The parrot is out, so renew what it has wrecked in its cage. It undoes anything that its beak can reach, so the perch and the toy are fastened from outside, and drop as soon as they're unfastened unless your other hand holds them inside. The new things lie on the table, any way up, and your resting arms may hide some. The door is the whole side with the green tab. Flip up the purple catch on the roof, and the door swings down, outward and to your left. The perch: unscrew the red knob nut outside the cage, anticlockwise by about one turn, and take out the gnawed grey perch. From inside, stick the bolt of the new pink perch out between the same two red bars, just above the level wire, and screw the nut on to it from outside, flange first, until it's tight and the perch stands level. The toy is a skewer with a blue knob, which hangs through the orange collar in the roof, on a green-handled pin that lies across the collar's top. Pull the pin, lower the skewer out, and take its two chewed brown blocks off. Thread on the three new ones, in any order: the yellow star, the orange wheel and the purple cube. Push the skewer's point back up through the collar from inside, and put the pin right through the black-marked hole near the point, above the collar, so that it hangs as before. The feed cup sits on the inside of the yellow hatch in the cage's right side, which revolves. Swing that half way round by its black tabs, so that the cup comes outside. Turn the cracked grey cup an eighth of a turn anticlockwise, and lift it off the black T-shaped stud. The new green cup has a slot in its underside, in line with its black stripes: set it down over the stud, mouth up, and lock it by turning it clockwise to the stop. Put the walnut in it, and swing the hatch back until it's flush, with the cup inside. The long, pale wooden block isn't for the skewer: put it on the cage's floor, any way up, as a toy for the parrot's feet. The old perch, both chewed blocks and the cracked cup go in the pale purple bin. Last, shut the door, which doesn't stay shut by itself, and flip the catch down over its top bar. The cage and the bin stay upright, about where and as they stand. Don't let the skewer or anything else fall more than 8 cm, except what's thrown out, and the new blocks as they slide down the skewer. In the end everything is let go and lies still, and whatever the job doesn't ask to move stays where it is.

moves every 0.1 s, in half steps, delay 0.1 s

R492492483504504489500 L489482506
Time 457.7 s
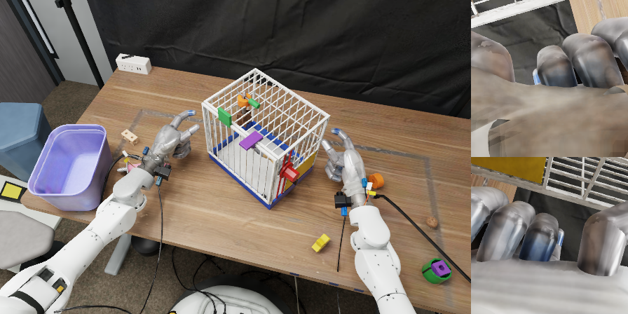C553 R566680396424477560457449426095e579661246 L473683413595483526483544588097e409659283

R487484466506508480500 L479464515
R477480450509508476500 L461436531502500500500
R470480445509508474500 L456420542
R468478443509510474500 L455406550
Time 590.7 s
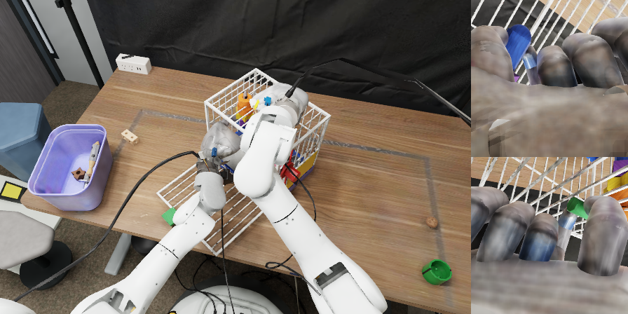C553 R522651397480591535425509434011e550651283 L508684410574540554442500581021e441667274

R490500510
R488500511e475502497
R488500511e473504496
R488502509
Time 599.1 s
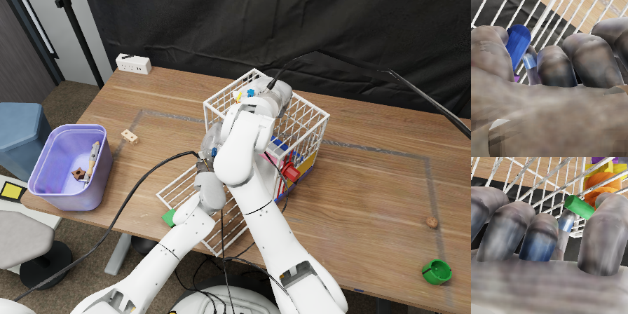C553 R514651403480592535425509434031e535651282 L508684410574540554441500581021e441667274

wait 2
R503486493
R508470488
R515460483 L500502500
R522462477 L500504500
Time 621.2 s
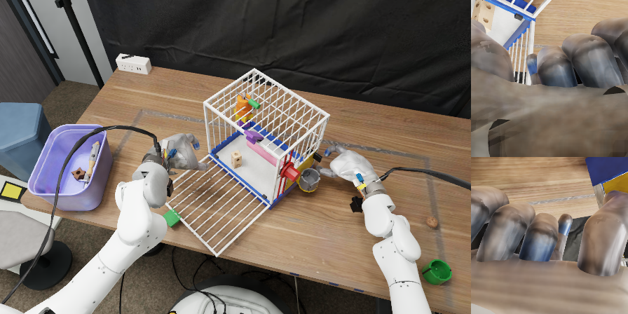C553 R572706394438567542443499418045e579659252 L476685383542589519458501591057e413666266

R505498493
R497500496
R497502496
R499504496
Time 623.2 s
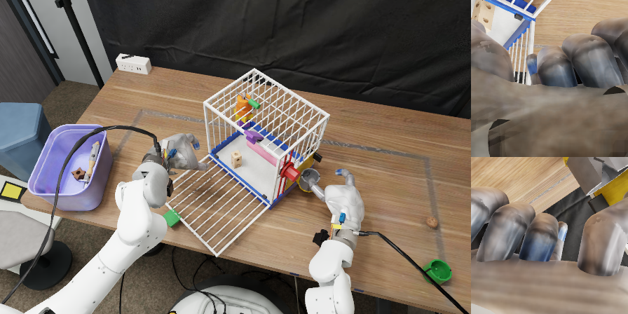C553 R562698371461542582408481466077e544670220 L476685383542589519458501591058e413666266

R474510493495512503500
R487502499
hold
R500496502
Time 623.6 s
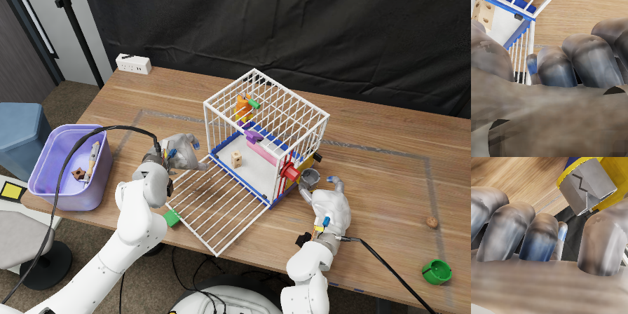C553 R559700370465544583407479471077e538669221 L476685383542589519458501591058e413666266

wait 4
R496508511502500500495
R492520522502500500495
R489528527498500500491
R489528527498500500494
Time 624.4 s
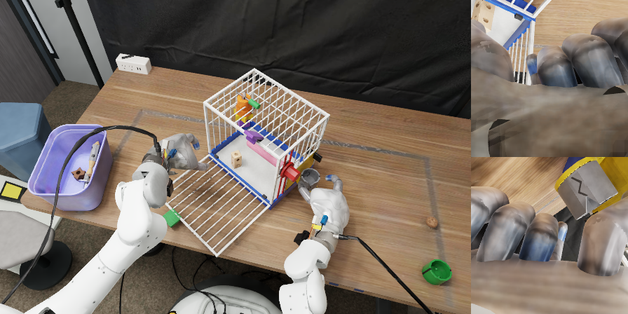C553 R558702373465543583406480472070e537670223 L476685383542589519458501591058e413666266

R491522524500500500494
R492522520
R494512511
R497506505
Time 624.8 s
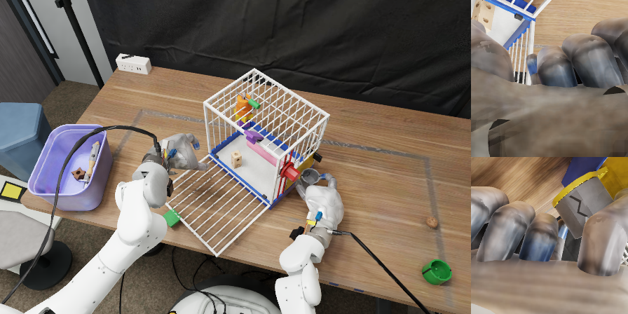C553 R557706377466543583406480472064e537670228 L476685383542589519458501591058e413666266

R500502500500498502468
R500502500500498502468
R500502500500500500480
R500502500500500500480
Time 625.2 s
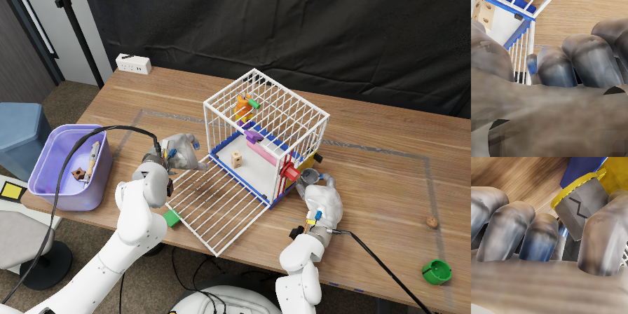C553 R557705377465543583406479471053e539670228 L476685383542589519458501591058e413666266

R500502500500500500480
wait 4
R500502500500488500490
R500502500500474500490
R502502498498454498490
R502502498498442498490
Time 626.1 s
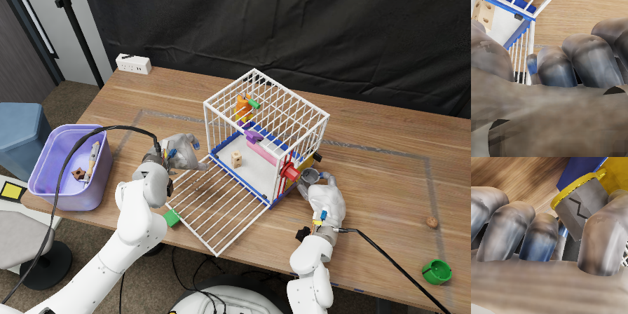C553 R557705377450543576413479455053e548670227 L476685383542589519458501591058e413666266

R504502497500438498490
R506502499500440498490
R506502501500452498490
R507502503500464498490
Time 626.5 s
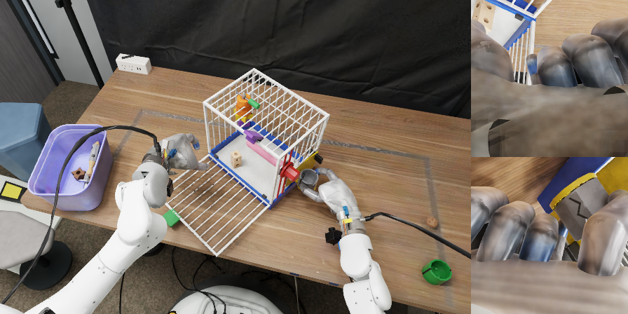C553 R557705377424543549439479424053e568667230 L476685383542589519458501591058e413666266

R507502503500474498490
R507502503500478498490
R503502504500488498490
R503502504
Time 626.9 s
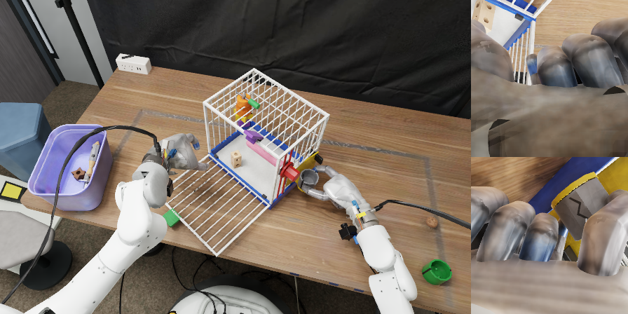C553 R558705377418543537451479415053e575664237 L476685383542589519458501591058e413666266

hold
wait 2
R498500500500492500490
R500500500500486500490
R502498502500492500490
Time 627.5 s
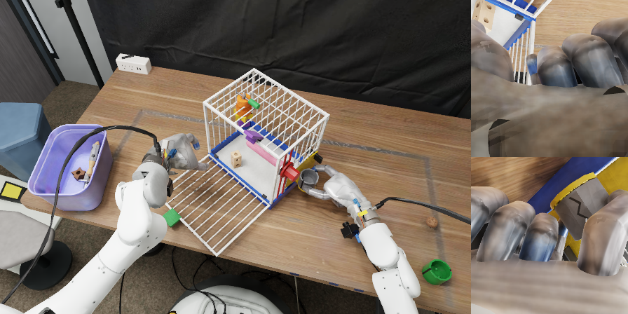C553 R557705377416543533455480413053e576663239 L476685383542589519458501591058e413666266

R502496502500502500490
R498484500
R498474498
R498476498
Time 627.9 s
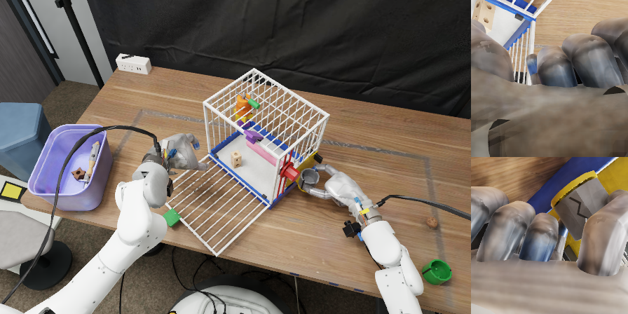C553 R558704377416544533454479414053e577663239 L476685383542589519458501591058e413665266

R500484500
R498486502
R498486502
R498486502
R498486502
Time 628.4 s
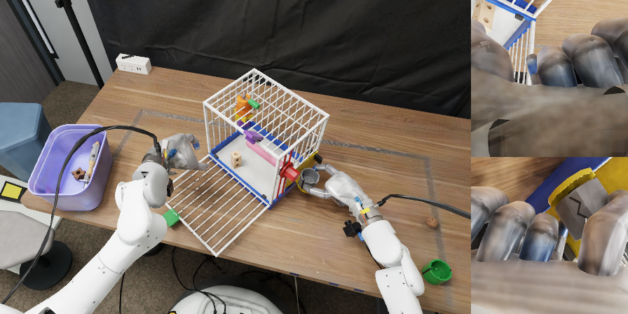C553 R558704377416544533454478414053e577663238 L476685383542589519458501591058e413665266

R501488504
R500492502
hold
hold
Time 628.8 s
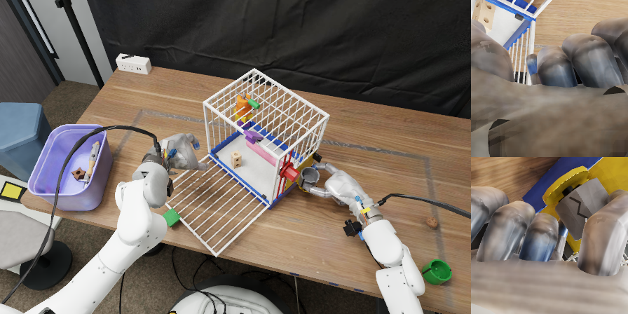C553 R557703377416543533455479413053e577663238 L476685383542589519458501591058e413665266

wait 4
R509486494
R518472486
R533470464499498496490
R543482442496496491490
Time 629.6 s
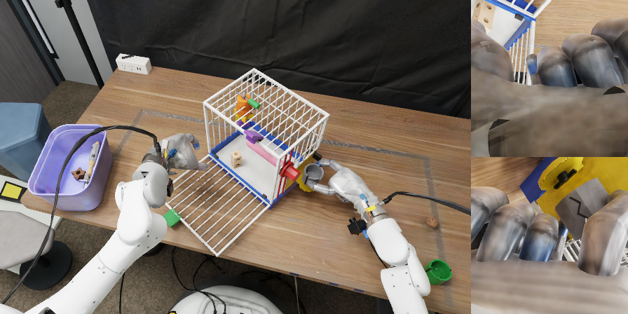C553 R561696375416543534455481413053e580661234 L476685383542589519458501591058e413665266

R536502425487492468490
R522510418483488446490
R501510416482486434490
R491514416481484428490
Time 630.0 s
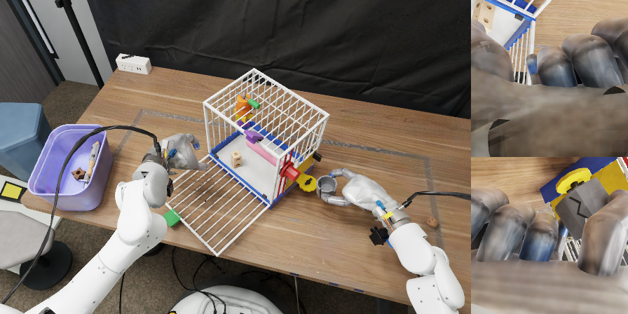C553 R568696361435572525455489412053e589655223 L476685383542589519458501591058e413665266

R480516414477484427490
R476516415477486427490
R468518415477488429490
R464522414475490430490
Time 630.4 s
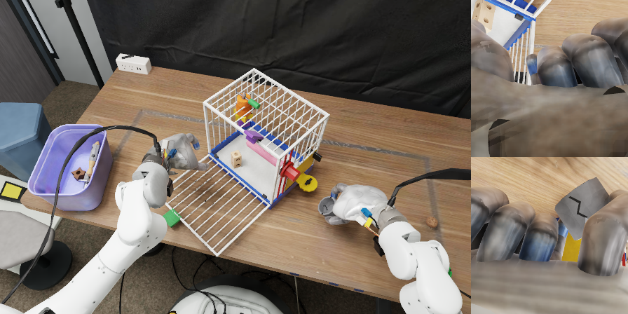C553 R568697346482598508459500409053e596647218 L476685383542589519458501591058e413665266

R460526414472492432490
R456530417472494432490
R453538432474498446490
R451550443475504458490
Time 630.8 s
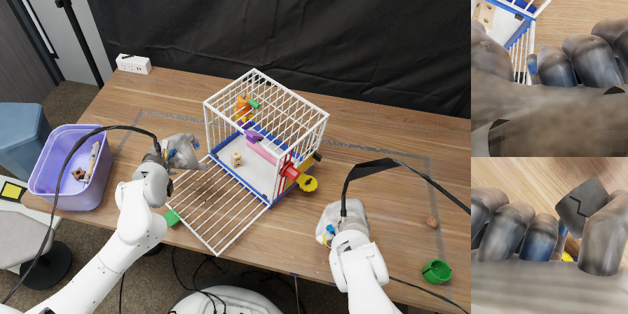C553 R564700332531595492461505408053e596649225 L476685383542589519458501591058e413665266

R468562466483502479490
R484574481491500498490
R504558489
R503546487e476516481
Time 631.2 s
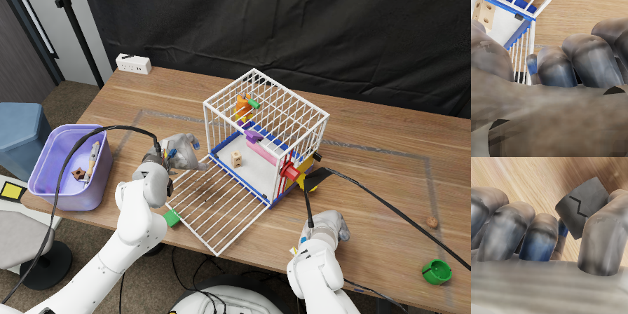C553 R560711329540591487461503408053e587657227 L476685383542589519458501591058e413665266

R502526489496502499522e478512484
R503516487496504499522
R504508491498504498516
R502510489
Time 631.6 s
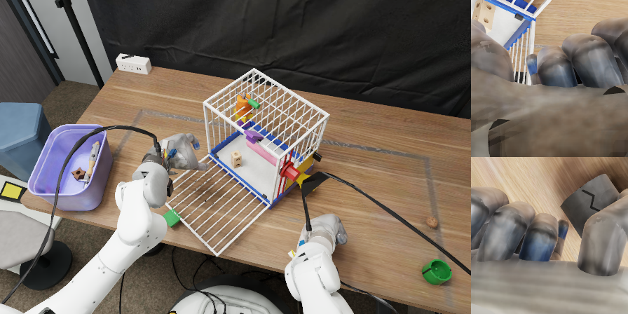C553 R560713329540591486461503408070e584659225 L476685383542589519458501591058e413665266

R502510489
R502510489
R500508492
R501504496
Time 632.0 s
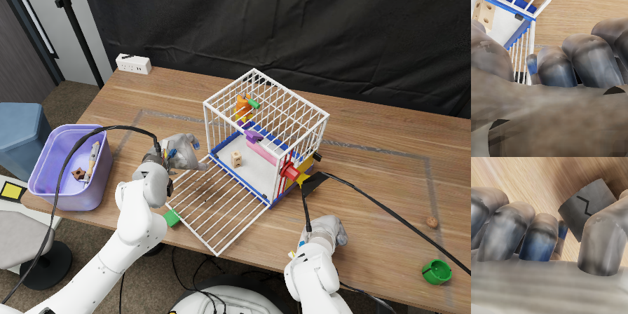C553 R560714328540590485460502408070e584659225 L476685383542589519458501591058e413666266

hold
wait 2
R486484501 L517504484500504500500
R472466504 L532508469500508500500
R465442509 L563516438500516498500
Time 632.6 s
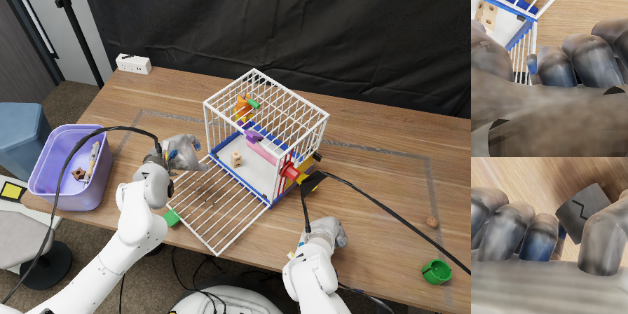C553 R558711327540590483459501409070e580661224 L479685381543589518460501592058e413666264

R471428510e397546466 L581520418500520498500
R509446496517502513500 L598526402500524498506
R547472478530508524500 L605528396500526498506
R584486464540516526500 L607530394499528496510
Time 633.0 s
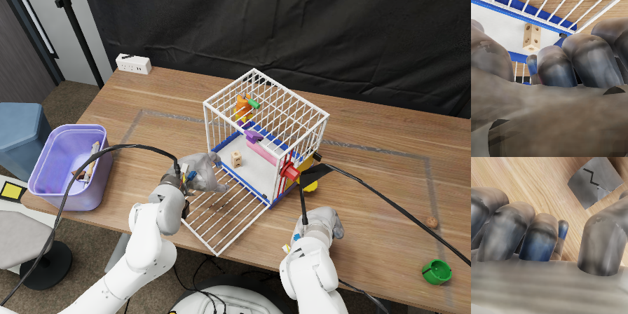C553 R557701328532595495459509409070e572662212 L496689364546588512474500597062e414667257

R591492458545520531500e513424338 L607528396499528496508
R610504449546528533500e486420344 L599526406500524498510
R623508444546534533500 L595524417500524498508
R636514439545546531509 L592524430498522498510
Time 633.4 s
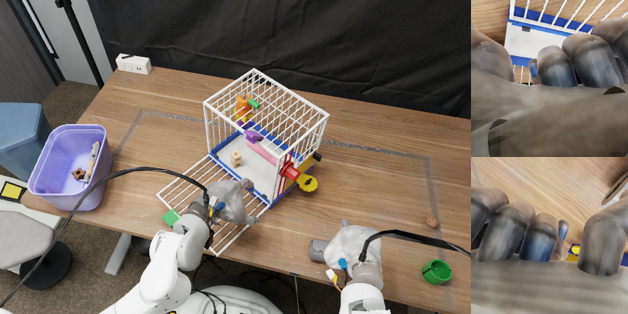C553 R574699322507596527440525424070e571650186 L516694346548587505492499600076e417667252

R641516440546552533509 L589522439498520498507
R636518445543558532509 L599520447500522498508
R635516451539562529506 L608524449502524498506
R625514464535564531507 L611530456502524498500
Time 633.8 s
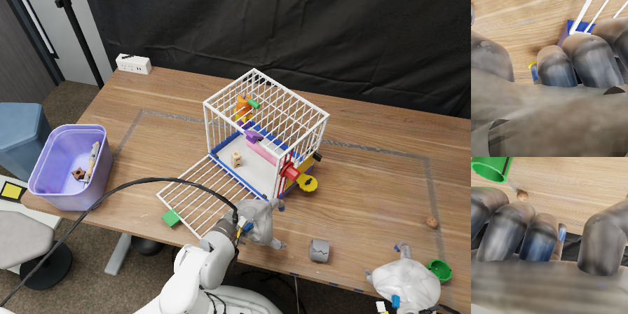C553 R601703311501584555410524464083e555648177 L534699334549587497507500600087e422669252

R623510474533566530505 L612536460500524498500
R614510487528564527500 L586532474500518498500
R603514495524562526500 L558526486500510500500
R579512506518546519500 L528514496
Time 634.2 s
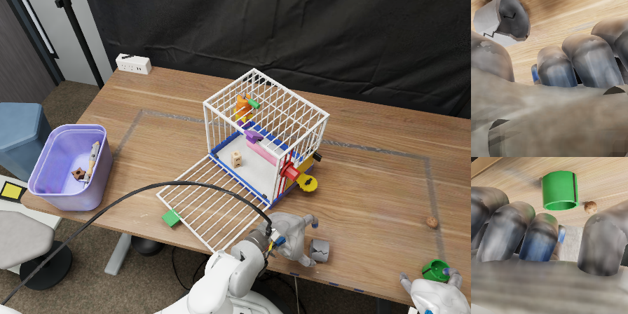C553 R623707306512573567401506512086e541657187 L551706328549587490519500598087e430669256

R558510514513532512500 L514502499
R533504510505516505500 L504496501
R512498508 L502498502
R505496503
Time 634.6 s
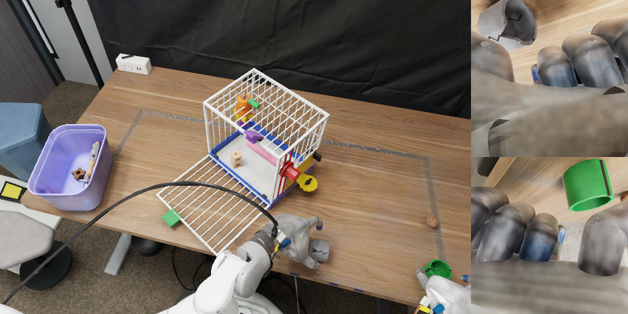C553 R630709308518571568403500525086e537663198 L552707328549587490520501598087e432670257

R502496502
R502496502
R502496502
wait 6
R506514507500500500494 L503514504500500500494
R511526514500502500494 L506530507500500500494
R514534518500502500492 L506538507500500500492
R512532520500502500494 L506538509500498500494
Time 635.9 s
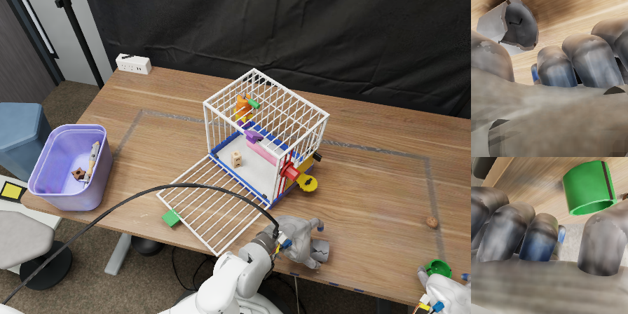C553 R632712310518571568403500526079e538664201 L554711329549586490520500598079e433670257

R510528516 L507532505
R506524517 L508528500
R502514510500500500460 L504514501500500500460
R501506504500500500460 L502506500500500500460
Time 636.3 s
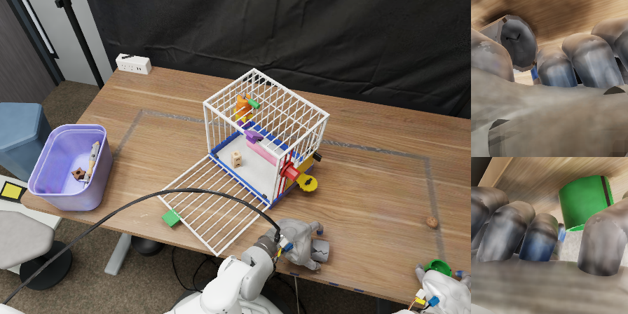C553 R633717313519571568404500526052e539666205 L555716329549586490520500598051e434670257

R500502500500500500482 L500500502500500500484
R500502498500500500482 L500500500500500500485
R500502498500500500482 L500500500500500500485
L498500500500500502485
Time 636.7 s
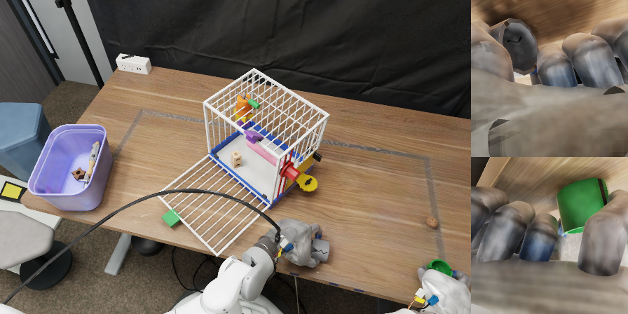C553 R633717313519571568404500526052e539666205 L555716329549586490519500598050e434670257

hold
hold
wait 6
R500480500 L500478500
R500460500 L500458500
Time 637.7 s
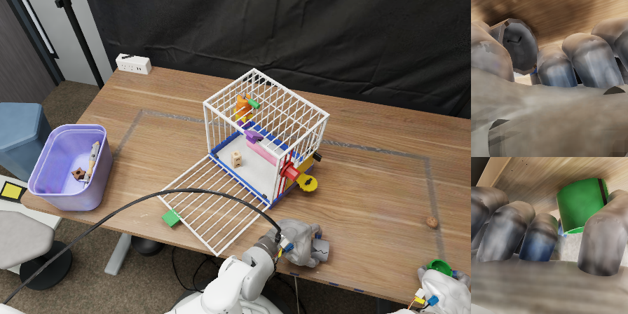C553 R634716313519571568404500527052e540666205 L555715329548587490519501598050e434670257

R482442520502494498490 L482436510504496497490
R463440538504486497490 L459430519505492497490
R430450566502476502490 L421434533506486501490
R408456580502470500490 L394438540507482503490
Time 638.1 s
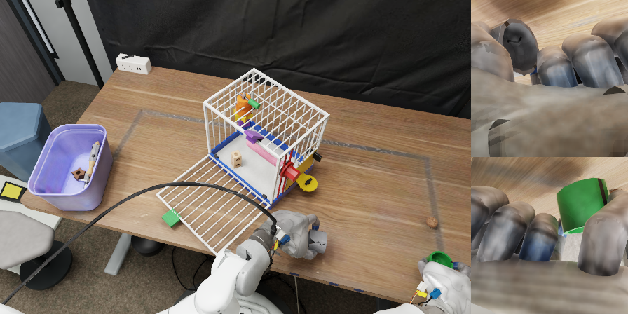C553 R627707318513571569402501519052e541665203 L547702332549587495515498599050e429669256

R393460594504464501490 L381446547509478504490
R391468596502464502490 L381456545509478504490
R391472594502464500490 L384464541507478505490
R390470599502464500490 L384468541508478507490
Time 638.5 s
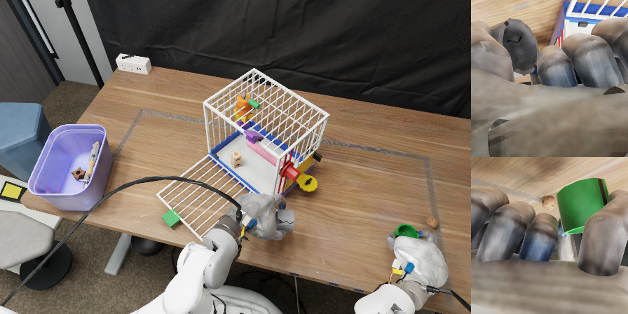C553 R607701336496571570400500494052e545666204 L524692342546588508499492600050e418668253

R389474597502464500490 L380468541508478509490
R390474599504464501490 L376468542508478509490
R389478597502464502490e538510547 L372468545508476511490
R391478594502464500490e540510557 L371470545506474511490
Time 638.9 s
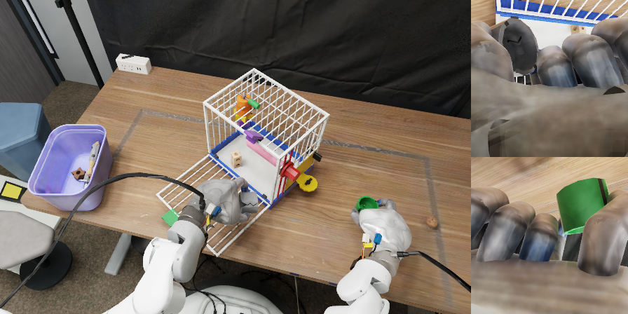C553 R585698354478570568405499470052e550668211 L500685350538590519484486598050e409665251

R393482594502466498490 L372470543506474511490
R392488592500466500490 L370468543509476512490
R410494576500472500490 L370470541507476515490
R431498561502478498490 L366470542507474515490
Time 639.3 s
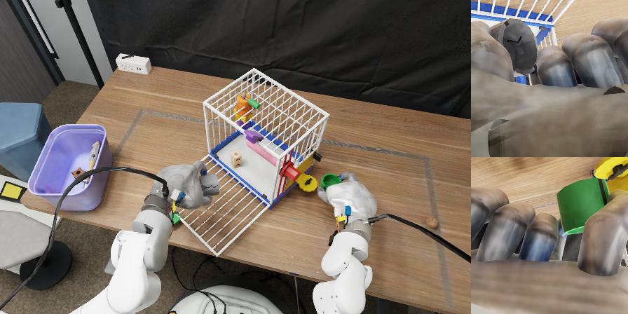C553 R565697371464571561414499450052e556669221 L475680359526592529469479593050e401661250

R452508543500484498490 L370470541507474515490
R466512532500488500490 L368472542507472515490
R481504518500494500490 L368474542507472515490
R493498508 L365478540506472517490
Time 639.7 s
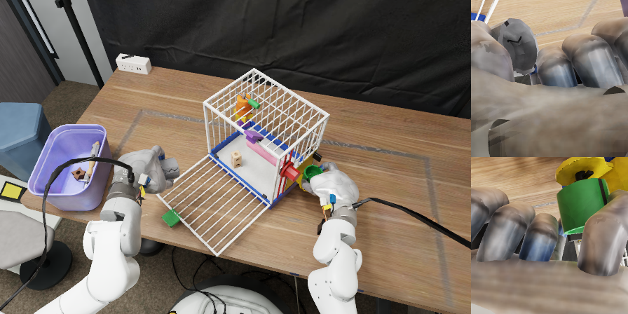C553 R558700377459571557418499443052e557670227 L449674367511592537454472584050e395658251

R499492504 L365482538504472518490
R499494504 L363484539504472518490e494496499
R499494504 L363490539504472518490e503502495
R499494504 L362500535501470516490
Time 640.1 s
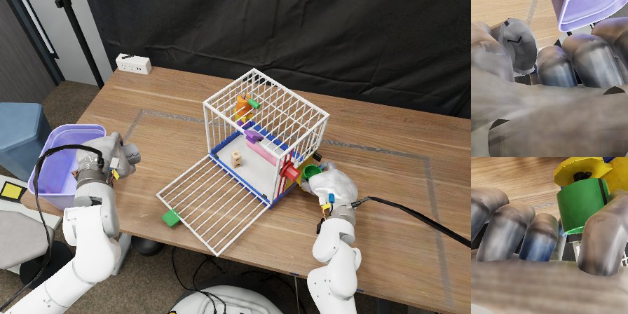C553 R558699377460571557418499443052e557670228 L423671375493591540443463573050e392656253

R498496502 L374508530501470516490
L387510528503474516490
L403520524500476512490
L408524521499478513490e524516509
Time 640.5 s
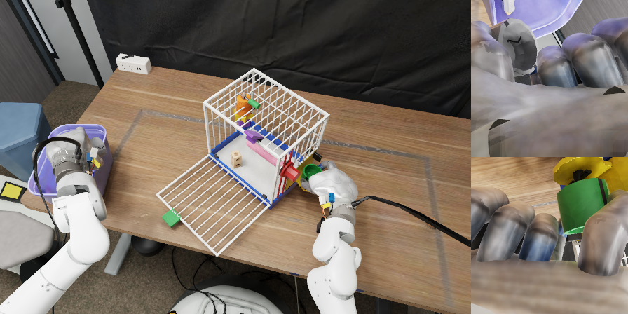C553 R558699377460571557418500443052e557670228 L400674380476590537435456562050e393657255

L414530520499478513490e531520510
L417538515498478511490
L435534513498482509490
L448524513499486506490
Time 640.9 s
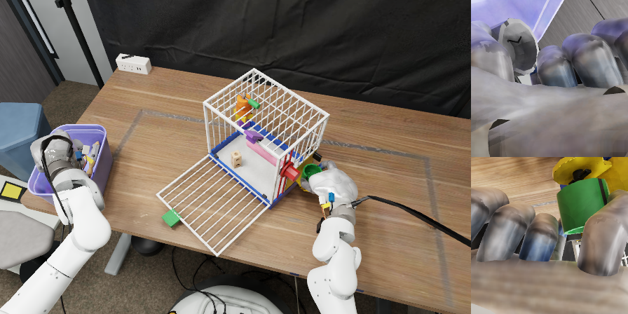C553 R558699377460571557418500443052e557670228 L385681383464588532430452553050e397659257

L473512508501494504490
L490504502e512508498
L496498501500500500535e511506496
L496500499500498500535
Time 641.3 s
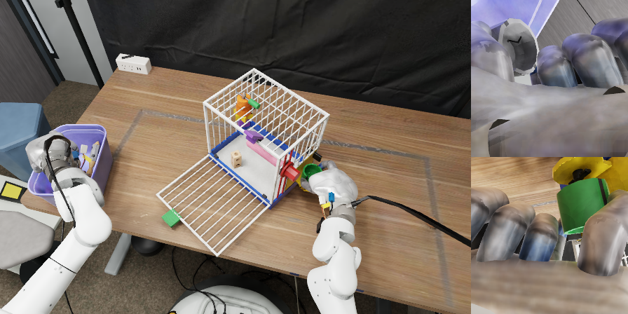C553 R558699377460571557418500443052e557670228 L381682384462587531430451551056e399660259

L498498500500498500523
hold
hold
hold
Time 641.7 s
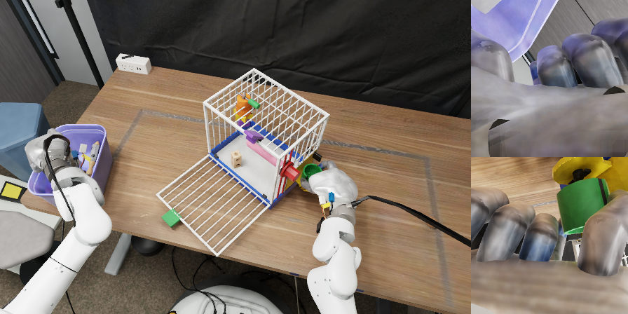C553 R558699377460571557418500443052e557670228 L381682384462587531429451551080e400660259

hold
hold
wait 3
R498512502498504500490 L500480500
R496522503496508501490 L500460500
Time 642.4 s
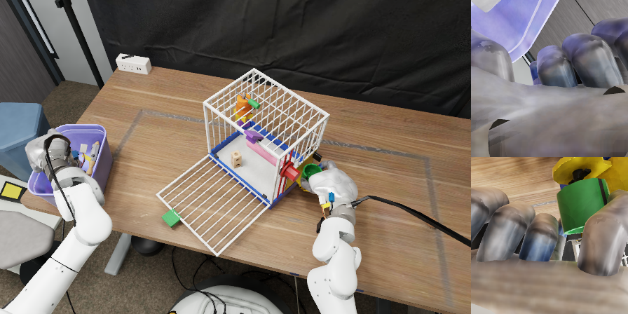C553 R558699378460571558418500443052e557670229 L381682383462588529429452551080e399660259

R496520501496506503490 L514448499503504495500
R498508500 L532454495502508489500
L566474484498512480500
L591490477496516472500
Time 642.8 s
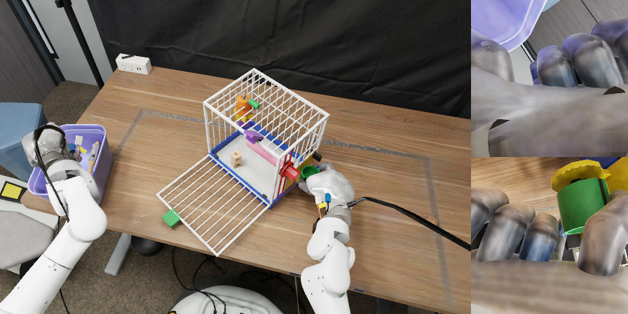C553 R557701378461572557417498445052e555670229 L388674382470590531428458554080e398660258

L613502472495520466508
L622510468495520464508
L630512467492520463509
L633514464492522461506
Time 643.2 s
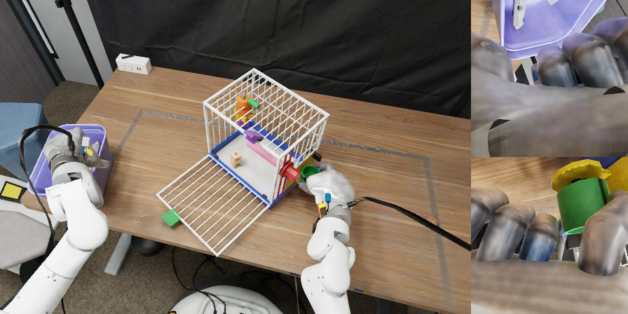C553 R557701378461572557416498445052e555670229 L411676377498596528428479566090e401661255

L624510468492520463500e537518480
L612510469493518465500e537518482
L585508476494512473500
L558502482496508482500
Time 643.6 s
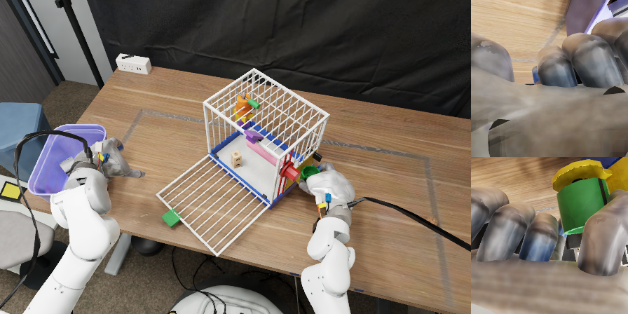C553 R557701378461572557416498445052e555670229 L433678371523595522434499575092e406664252

L531500492498504492500
L512500498
hold
hold
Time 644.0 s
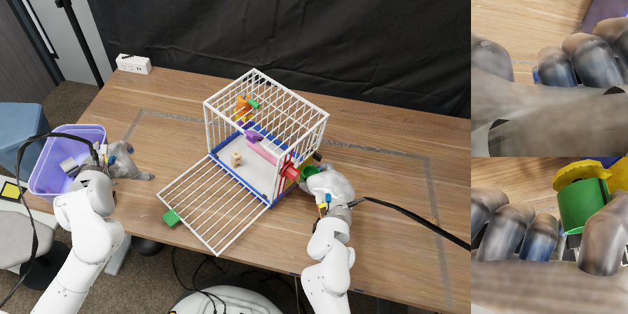C553 R557701378461572557416498445052e555670229 L437678370527594521435502576092e407664252

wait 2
R500506500500496500490
R500512502500494498490
R504516501500502498490
R502514500500508500490
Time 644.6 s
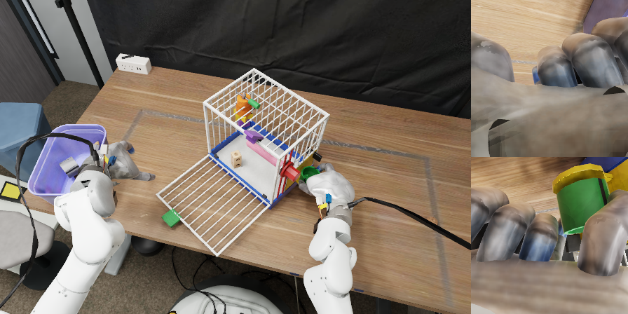C553 R558703378461572557417498445052e556670230 L437678370527594521435502576092e407664252

R498508498498506500490
R498508498
R498508498
R497506496
